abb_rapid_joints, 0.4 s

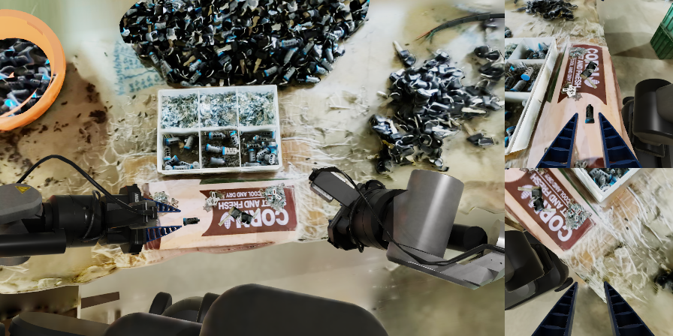R joints -83 -76 80 -135 101 -61 107, 286 -122 96, 11 24 -96, 91 -42 0, 34. L joints -9 99 -55 -126 -5 -22 44, 220 181 57, 25 -78 -58, -95 -31 0, 26. Camera 162 16 942, 21 4 -98, 20 -98 0
T_ROB_R: MoveAbsJ [-82.7,-76.3,79.8,-135.1,100.7,-61.3,107.4], vmax, fine, tool0;
T_ROB_R: g_MoveTo 33.6;
T_ROB_L: MoveAbsJ [-8.9,99.2,-55.1,-126.5,-4.7,-21.7,43.8], vmax, fine, tool0;
T_ROB_L: g_MoveTo 25.7;

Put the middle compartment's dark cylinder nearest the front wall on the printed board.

T_ROB_R: g_MoveTo 33.9;
T_ROB_L: MoveAbsJ [-6.6,105.5,-52.0,-129.9,2.0,-23.7,47.4], vmax, fine, tool0;
T_ROB_L: g_MoveTo 26.3;
